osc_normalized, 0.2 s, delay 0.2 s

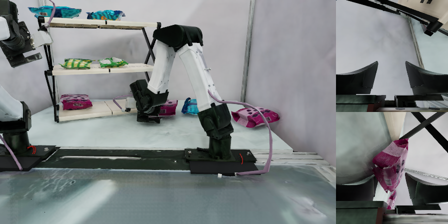R 391 -99 47, 94 -7 -34, 34 -8 94, 83. L 231 433 305, 89 37 -27, -11 -41 -91, 84. Camera -605 -178 324, 96 4 -28, 4 -100 0

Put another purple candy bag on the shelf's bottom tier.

[-0.006, -0.004, -0.006, -0.007, 0.006, 0.004, 0.25, 0.000, 0.000, 0.000, 0.000, 0.000, 0.000, -1.00]
